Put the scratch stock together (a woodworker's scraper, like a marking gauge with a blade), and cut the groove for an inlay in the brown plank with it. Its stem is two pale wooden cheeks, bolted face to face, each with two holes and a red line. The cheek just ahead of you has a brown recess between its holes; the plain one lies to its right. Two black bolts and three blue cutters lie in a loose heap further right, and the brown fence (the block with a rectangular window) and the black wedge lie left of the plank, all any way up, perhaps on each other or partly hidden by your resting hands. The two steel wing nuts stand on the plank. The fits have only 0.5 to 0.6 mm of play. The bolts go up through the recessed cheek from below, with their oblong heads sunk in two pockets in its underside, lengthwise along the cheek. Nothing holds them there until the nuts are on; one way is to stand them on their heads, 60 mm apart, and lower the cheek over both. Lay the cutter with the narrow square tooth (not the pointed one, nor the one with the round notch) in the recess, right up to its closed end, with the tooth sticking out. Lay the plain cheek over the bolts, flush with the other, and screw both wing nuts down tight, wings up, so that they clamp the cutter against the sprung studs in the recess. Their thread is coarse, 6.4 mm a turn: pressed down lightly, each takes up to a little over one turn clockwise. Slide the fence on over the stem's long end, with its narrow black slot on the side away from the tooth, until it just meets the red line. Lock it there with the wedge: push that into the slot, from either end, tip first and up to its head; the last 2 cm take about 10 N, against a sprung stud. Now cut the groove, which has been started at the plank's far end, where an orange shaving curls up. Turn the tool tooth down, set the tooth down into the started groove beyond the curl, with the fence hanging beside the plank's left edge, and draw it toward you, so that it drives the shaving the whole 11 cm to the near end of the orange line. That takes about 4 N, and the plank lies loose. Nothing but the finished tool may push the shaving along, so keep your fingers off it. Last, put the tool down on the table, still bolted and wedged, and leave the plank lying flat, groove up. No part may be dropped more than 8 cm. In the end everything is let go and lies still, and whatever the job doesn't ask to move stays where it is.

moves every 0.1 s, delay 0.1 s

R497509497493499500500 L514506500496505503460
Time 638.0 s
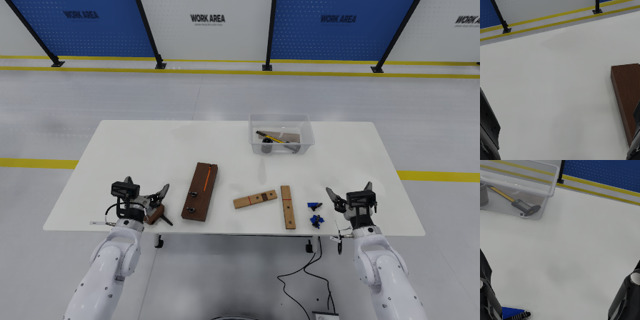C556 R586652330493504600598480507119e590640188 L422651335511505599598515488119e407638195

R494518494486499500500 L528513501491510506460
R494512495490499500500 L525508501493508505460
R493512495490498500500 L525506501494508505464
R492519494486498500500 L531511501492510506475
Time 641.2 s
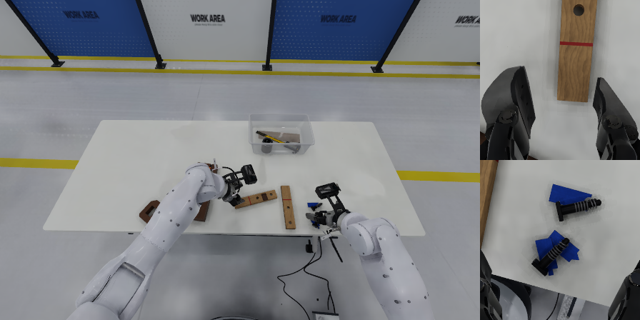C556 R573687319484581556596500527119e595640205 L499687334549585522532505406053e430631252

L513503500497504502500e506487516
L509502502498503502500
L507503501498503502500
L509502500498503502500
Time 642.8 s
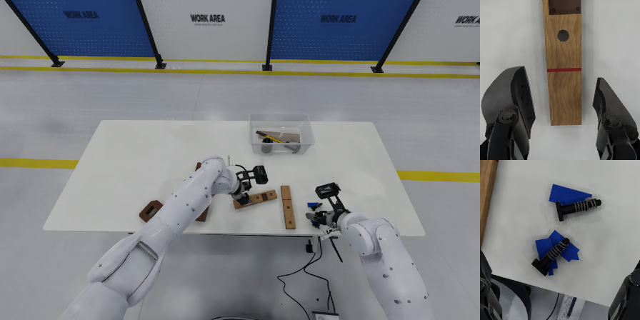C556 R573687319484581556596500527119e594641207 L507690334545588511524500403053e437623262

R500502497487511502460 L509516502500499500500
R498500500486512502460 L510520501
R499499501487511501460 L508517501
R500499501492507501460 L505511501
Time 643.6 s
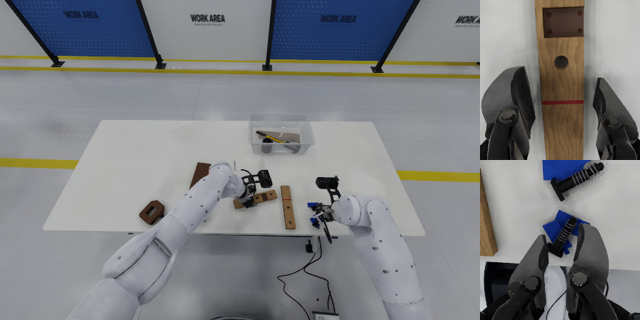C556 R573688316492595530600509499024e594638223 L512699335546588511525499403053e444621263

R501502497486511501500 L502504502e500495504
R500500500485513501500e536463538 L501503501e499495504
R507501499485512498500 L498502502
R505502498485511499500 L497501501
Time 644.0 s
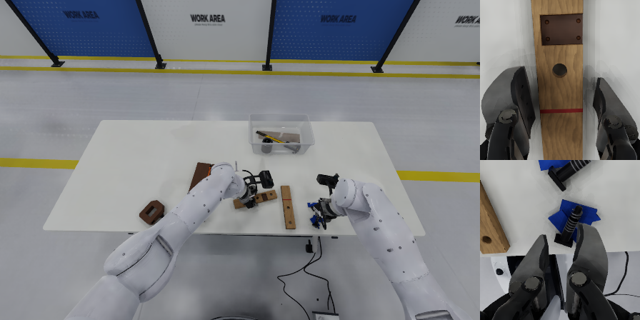C556 R572689315491599512598511482024e600630233 L513700335546588511525499403053e445620264

R504502497485511500500 L497501501
R507502498485512499500 L498501500
R506502499484512499500 L498501500
R506502499484512499500 L498501500
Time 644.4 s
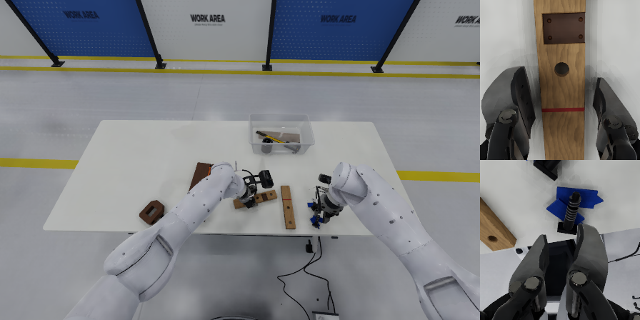C556 R571689313489599491593507464024e604618245 L513700335546588511525500403053e445620264

R505501499485513499500
R505501500491508499500
R506501501498502498500
hold
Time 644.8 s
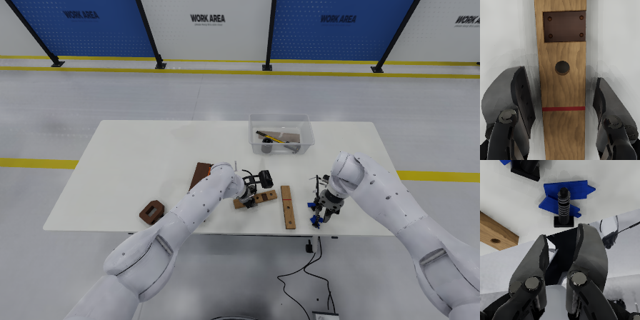C556 R573690312487596477587500451024e602609255 L513700335546588511525500403053e445620264

hold
hold
hold
hold
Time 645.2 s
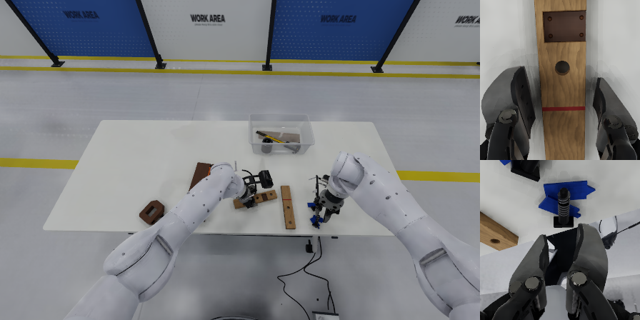C556 R572690312487596477587500452024e602609255 L513700335546588511525500403053e445620264

hold
hold
R500508500 L500500500500499500460
R500515500 L500500500500499500460
R498516499 L501501499500500500460
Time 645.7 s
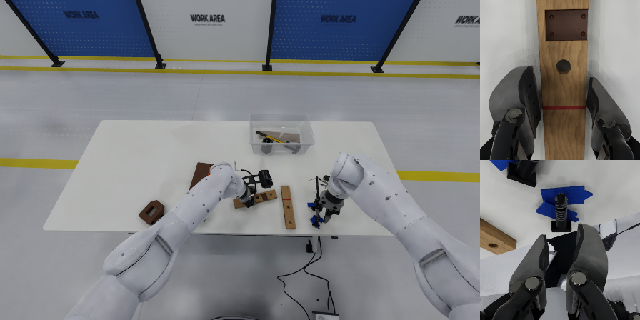C556 R573692312487597477587500451024e601610255 L512700336545588512526500403040e445620264

R498512500500499501500e496497505 L501501499500500500462
R498509500e498494506 L501501499500500500462
R503508501 L501501499500500500462
R502507501
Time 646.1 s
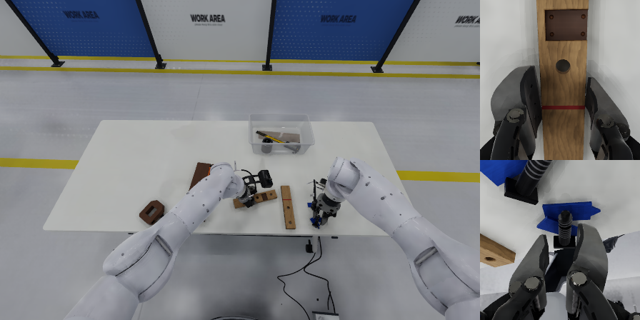C556 R573697312487596477588500452024e600610256 L512700336545588512526500403039e445620264

R499507501
R498505500
R498504500e498494505
R498505500e498493506
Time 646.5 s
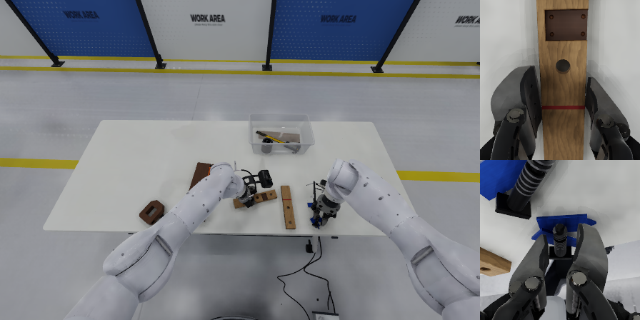C556 R572699312486596477588501452024e599610256 L512700336545588512526500403039e445620264

R503503501 Le497497503
R504502501 Le497497503
R503502500
R502502500
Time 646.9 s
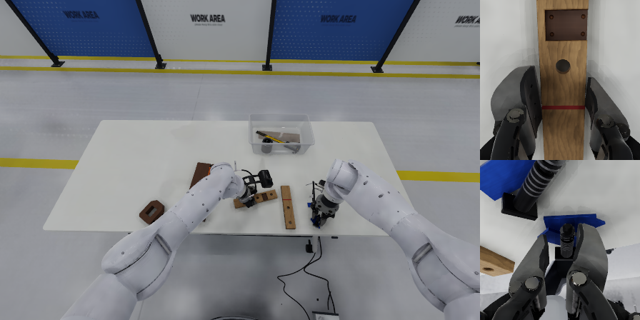C556 R572700312486596477588501452024e599609257 L512700336545588512526500403039e444619265

R502502500
R502502500
R502502500
R502502500
R502501500500500499476
R502500500500500499476
R502500500500500499488
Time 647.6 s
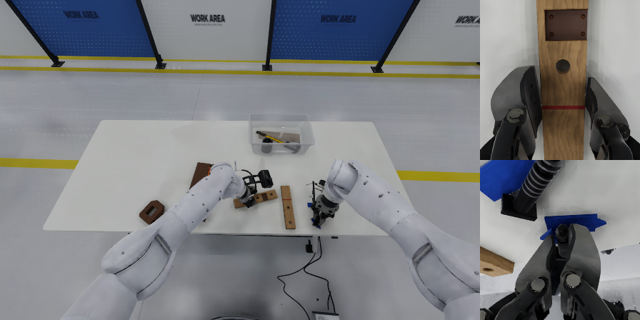C556 R572700312486596477588501452011e599609257 L512700336545588512526500403039e444619265

R501500500500500499491
R501500500500500499491
R501500500500500500491
hold
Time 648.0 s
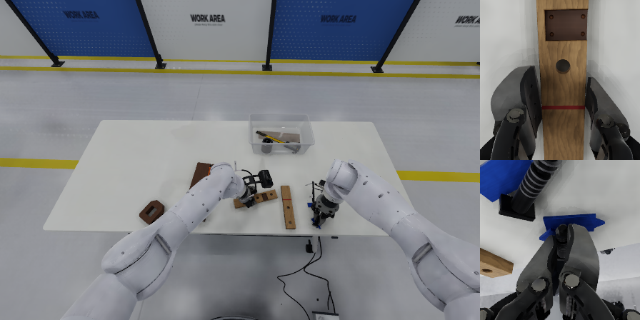C556 R572700312487596477588500452010e599608257 L512700336545588512526500403039e443619265

hold
R500485500 L500486499
R500470500 L500471499
R487468503507496500491 L493463500
R475476502514494499491 L484465497
R470485498514493500490 L472478494
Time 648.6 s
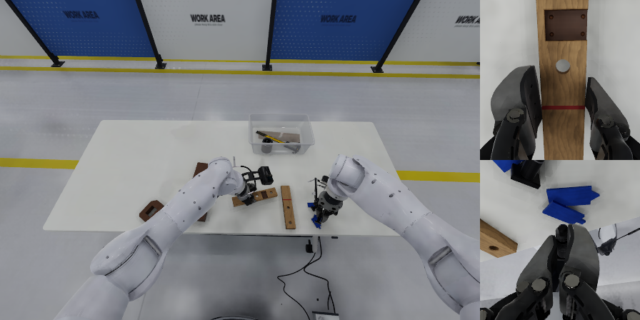C556 R571691313489598483588502453010e604605255 L510690334545589511526499403039e437620264

R472491497513494500490e512499489 L468486492
R475494498512494500490e509498493 L465492490
R484496497507496499490 L478494493
R484496498507496500491 L478493493
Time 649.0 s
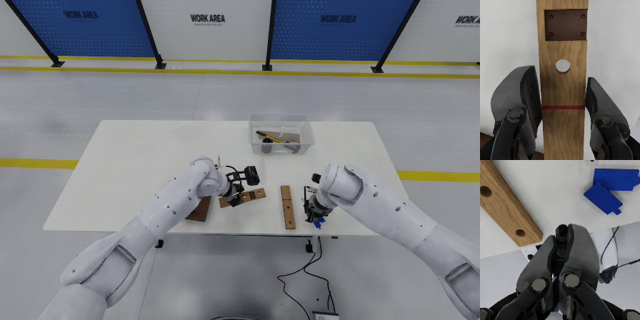C556 R561687313490600499592508461010e610604251 L498686331545589512526500403039e423622260

R484495500511496498491 L473491491
R480495498512495497491e503472509 L464492491
R489497497507496497491 L477494494
R487498497507495498491 L478494494
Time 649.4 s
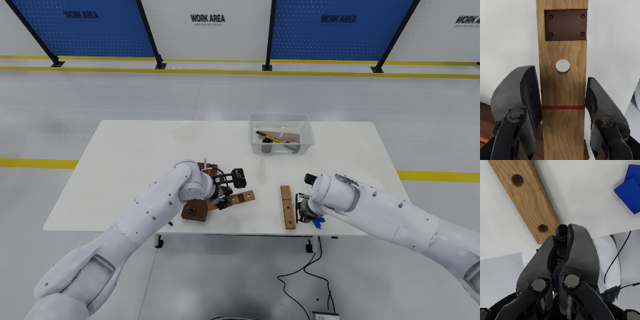C556 R554686312493599513594512467010e611595254 L485684327545589512526500403039e412622255

R480497500510495499491 L473492491e472491490
R475497497511494500491 L464492490e467488487
R483498497507496500491 L476494494
R483500495507496500491 L478493494
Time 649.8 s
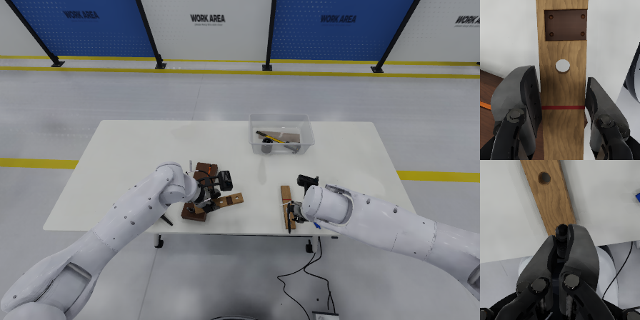C556 R548685313493596526595514474010e611594254 L474682323544589512526500404039e402619251

R480500498510496499491 L474491491
R474500495511494500491 L464491491
R483500496507496500491 L477494494
R483501496506496500491e494501506 L478494494
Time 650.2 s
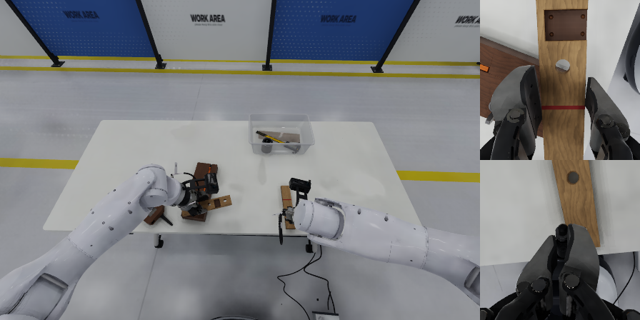C556 R541685313492592539597516481010e609596255 L463680320544589512526500404039e394616246

R479500498510495499491e491502507 L474492490
R475499496511494499491 L465491490e474480484
R483501495506496500491 L477494494e482483490
R483501496507497500491 L476494494
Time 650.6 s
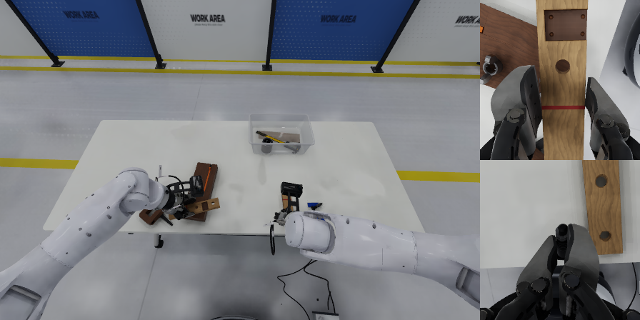C556 R535685313492586550598516488010e607597257 L454678317545588512526499404039e387612241

R480499499511496499491e488505508 L473491491
R474501495510494499491e484505510 L465491490
R483500497506496499491 L477494494
R484500497507497500491 L478494493
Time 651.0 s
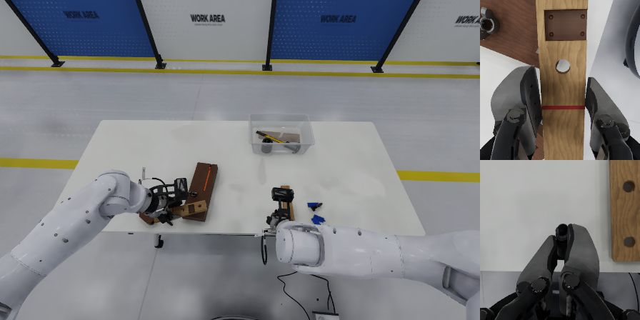C556 R528685313490579560599516495010e603600259 L443676313545589512526500403039e381606236

R480500498510496500491 L474492491500499499490
R475502495511495500491e481506510 L464492490
R484502496507497499491e483497512 L477494494e489481490
R481501498510495498491 L491497498e494487498
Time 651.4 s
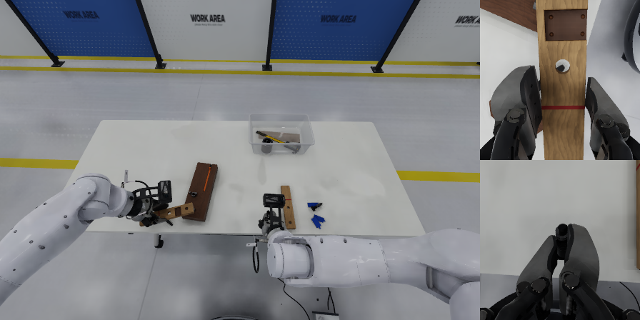C556 R521685312488570570599515502010e597604261 L432674310546588512527499404039e376601231

R472500501516493498491 L500497501
R465506494517492499491 L501497502
R467508494517493498491 L502497502
R467510495517493498491e462520502 L502497502
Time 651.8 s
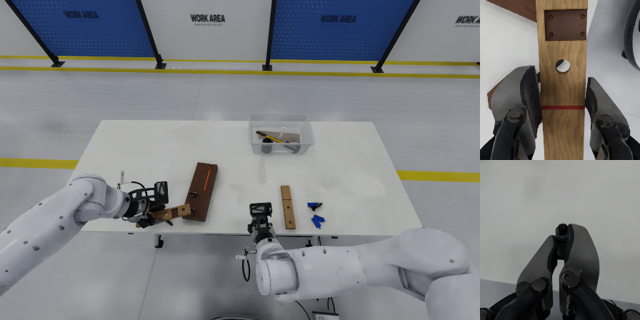C556 R509685313482550585598510515010e587611262 L430674309545588512527499404039e375598231

R468510496517493498491e460517502 L501498502
R481507498510496498491
R484508498508497499491
R482506500510496499491 Le498493502
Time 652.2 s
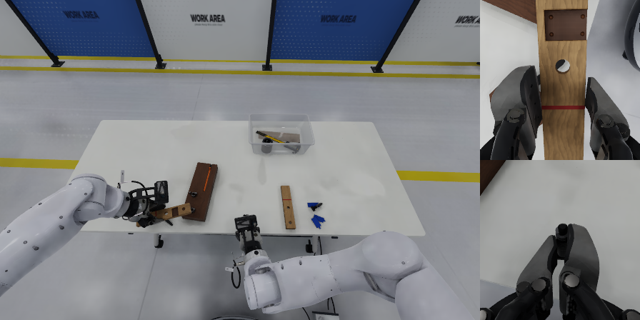C556 R500687312477536590597505523010e576617262 L431673309545588512527499404039e375598231

R481508497509496499491 Le498492502
R486506498507497499491
R491507499504498500491
R496508499
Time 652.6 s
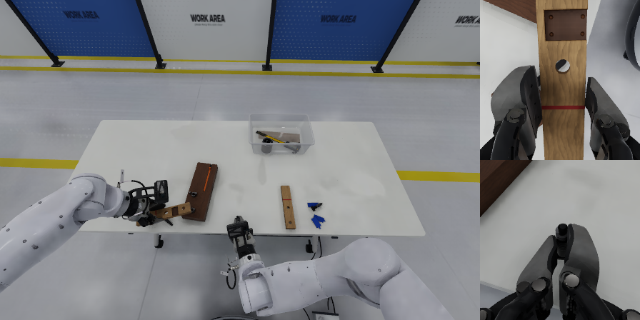C556 R494690312473525593596500528010e569621260 L431673310545588512527500404039e375596231

R498508499
R497506499e491501500
R497505499e491500500
R497504500
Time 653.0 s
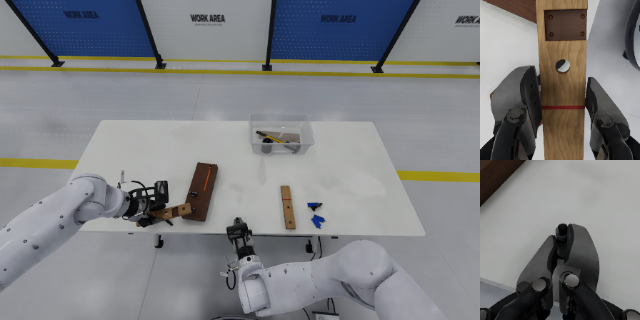C556 R494693312473525593596500528010e567623260 L431673310545588512527499404039e375596231

R498504501 Le499493502
R498505499 Le499493502
R498502499
R498501499
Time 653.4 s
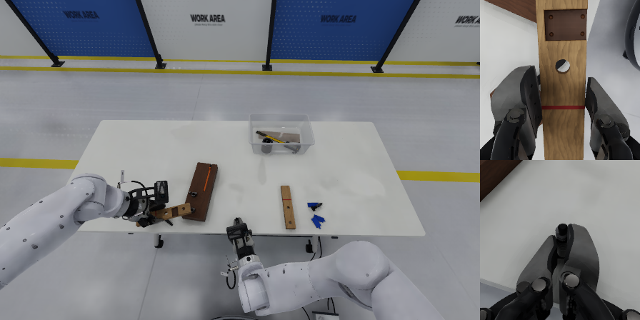C556 R494694312473525593596500528010e566623259 L431673310545588512527500404039e374595232

R498500499
R498500499
R498500499
R498500499
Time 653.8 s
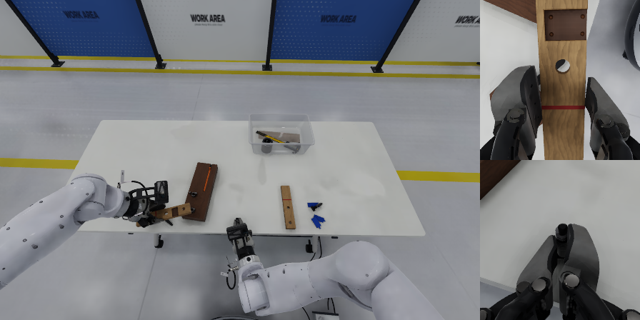C556 R494694312473525593596500528010e566623259 L431673309545588512527499404039e374594232

R498499499
hold
hold
R499500500501500500525
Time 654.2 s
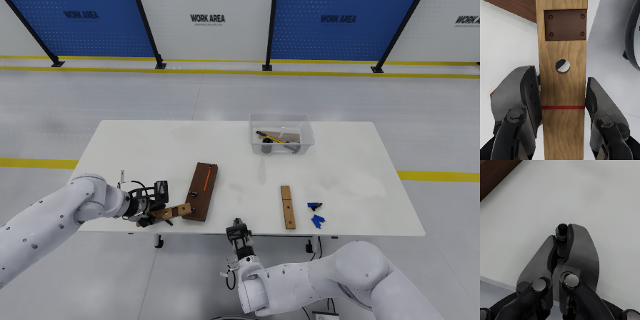C556 R493694312472525593596500528010e565623259 L431673310545588512527499404038e374594232

R499500500501500500525
R500500500500500500519
hold
hold
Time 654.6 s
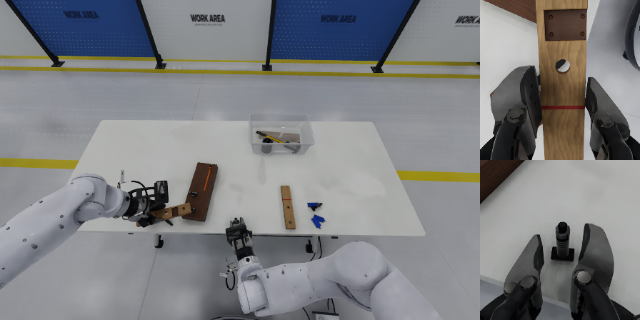C556 R493694312472524593596500529033e565623259 L431673310545588512527499404038e374594232

R502501501
R502501501
hold
hold
hold
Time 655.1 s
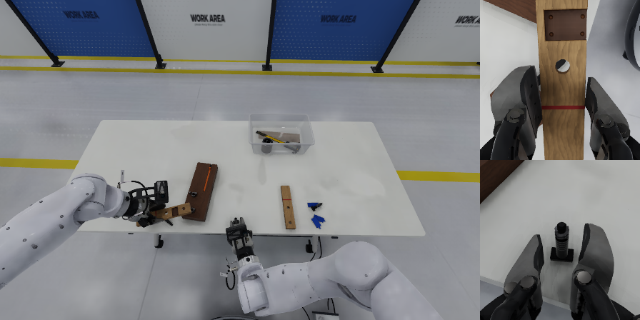C556 R493694312472524593596500528033e566623259 L431673310545588512527499404038e374594232

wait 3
R503491491
R505483482
R511483484496503502500
R517487490492506504500
R523491500488508506500
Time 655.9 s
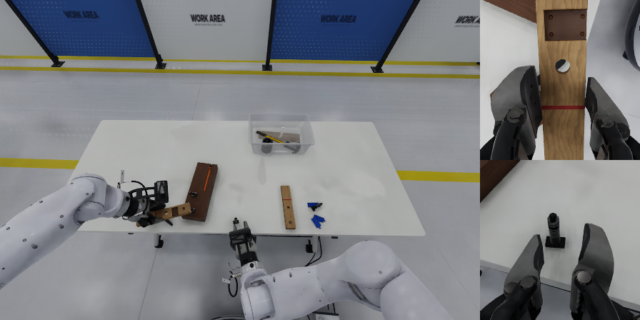C556 R498690307475528593597502525033e572622259 L431673310545588512527499404038e374594232

R525495506486509507500
R527496510485511507500
R526497509485511507500
R525496510485510508500
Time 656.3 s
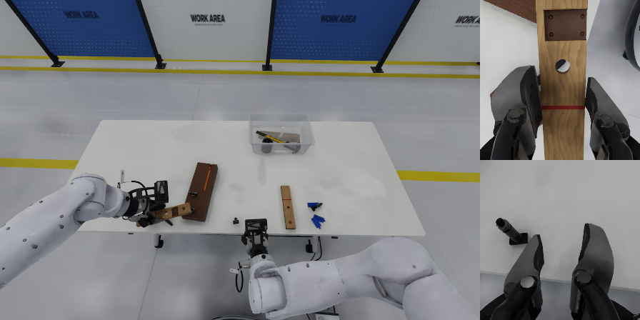C556 R511690309487548587599516507033e584616260 L431673310545588512527499404038e374594232

R526496510486510507500
R527495511486511507500
R526496510485511507500e519475505
R526495512486510507500e518472506
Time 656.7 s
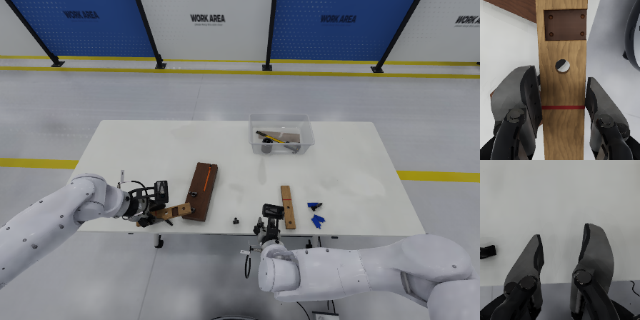C556 R523691311494566575596525486033e594609260 L431673310545588512527499404038e374594232

R526495512487510506500
R529497511486511506500
R527496511486510507500
R528496513486511507500
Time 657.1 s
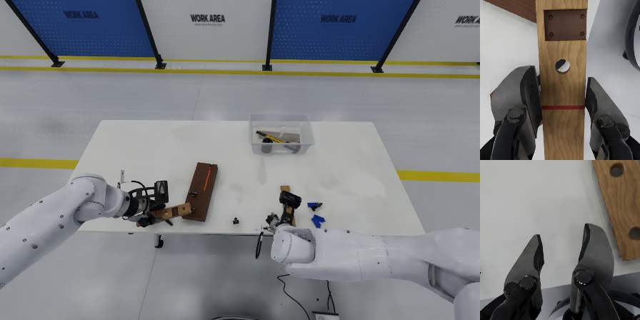C556 R533691314497579561591528469033e600601260 L431673310545588512527499404038e374594232

R528496514486511506500e512476500
R529496513486511506500e509476501
R531496514487511505500
R532498513486511505500
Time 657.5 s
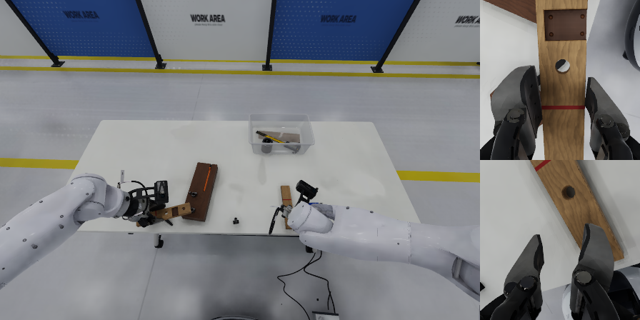C556 R544690317496590543581527449033e605593259 L431673310545588512527499404038e374594232

R530498513486511506500
R531497513486511506500
R532498513486511505500e497484506
R532498513486512505500e492484509
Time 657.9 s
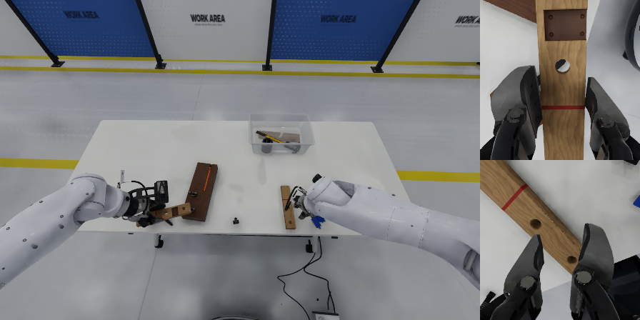C556 R555690320492597522570521432033e607588259 L431673310545588512527499404038e374594232

R532499514486511504500
R530500511486510504500
R525500510489508503500
R521499509492507502500
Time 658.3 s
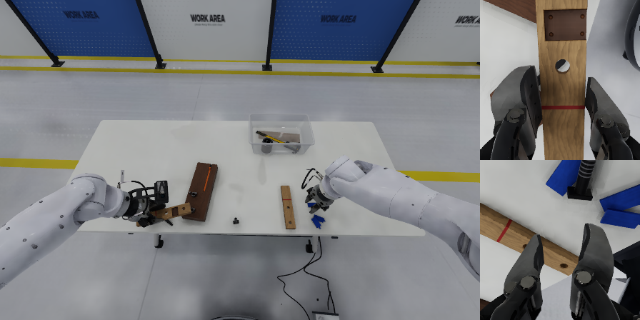C556 R566690324485599503558511419033e604585262 L431673310545588512527499404038e374594232

R512500505495504501500e487492509
R510501504496503501500e486492510
R512500503495502500500
R513500504496503500500
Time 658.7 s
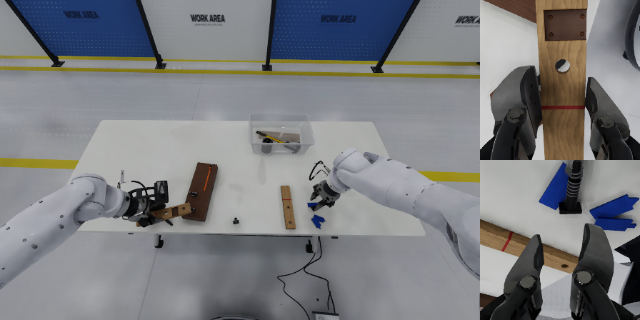C556 R571690325482598496552506415033e599583266 L431673310545588512527499404038e374594232

R509501503496503501500
R507502501496503501500
R507502502496503501500e485501508
R507501502496502501500e483501508
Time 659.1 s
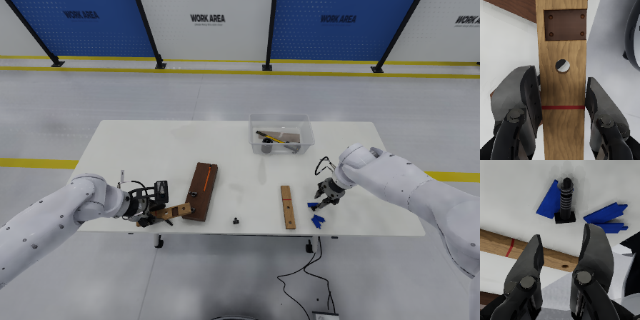C556 R574690326477597490547502412033e595585268 L431673310545588512527499404038e374594232

R510501503
R506501502
R499502499
R498501499
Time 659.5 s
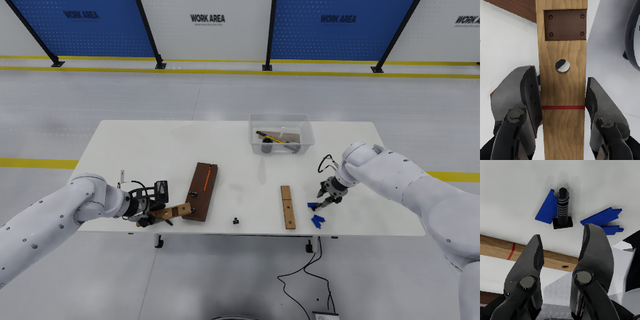C556 R577690327478597489547500411033e592585269 L431673310545588512527499404038e374594232

R498501499
R498501499
R498501499
hold
hold
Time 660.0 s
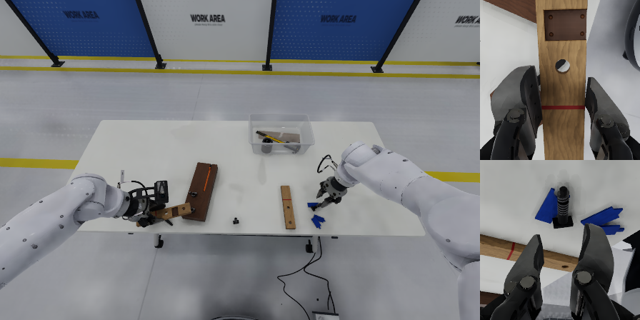C556 R576690327479597489547500412033e591586269 L431673310545588512527499404038e374594232

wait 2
R499509499499500501491
R499516499499500501491
R501514499499500500494
R502511500
R501510501
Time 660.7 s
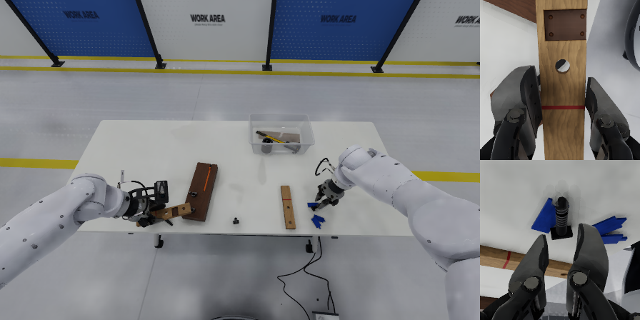C556 R576695327478597487547499412025e589590270 L431673310545588512527499404038e374594232

R501510500
R501506500500500501500
R501506501
R502507501
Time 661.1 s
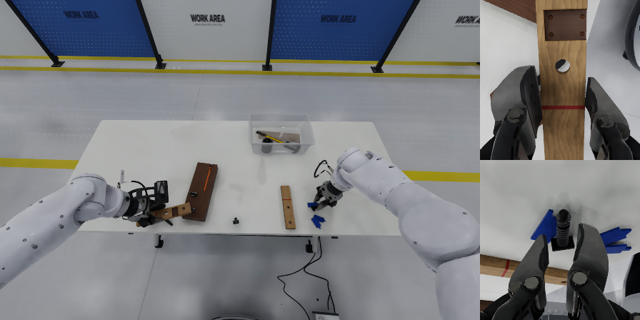C556 R576698327477596487547500412025e587593270 L431673310545588512527499404038e374594232

R501507500
R502505500
R501504501e493502502
R501502501e494500502
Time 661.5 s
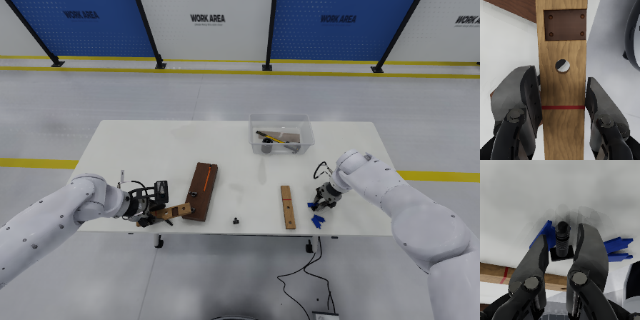C556 R575700327476596488547500412025e585596270 L431673310545588512527499404038e374594232

R504502499
R504502499
R503502499
R503502499
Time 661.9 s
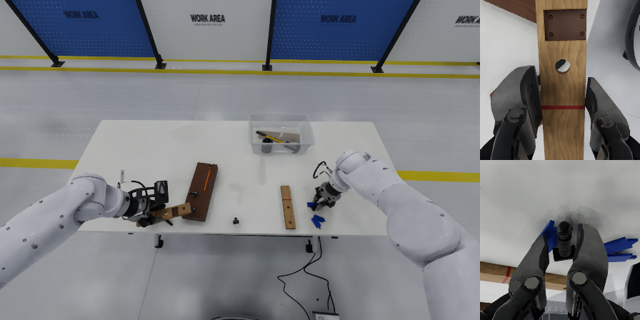C556 R575700327476596488547500412024e583596270 L431673310545588512527499404038e374594232

R503502498
R503502498
R503502498
R503502498
